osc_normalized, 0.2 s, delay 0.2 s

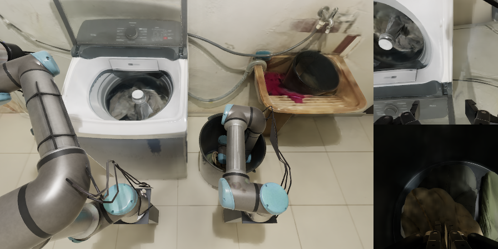R 398 -274 129, -21 -15 -97, -15 98 -12, 9. L 480 610 1142, 70 -7 -71, 11 99 0, 69. Camera -125 49 1681, 49 -1 -87, 0 -100 1

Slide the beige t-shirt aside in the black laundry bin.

[0.020, -0.035, -0.014, -0.015, 0.018, 0.078, 1.00, 0.000, 0.000, 0.000, 0.000, 0.000, 0.000, -0.59]
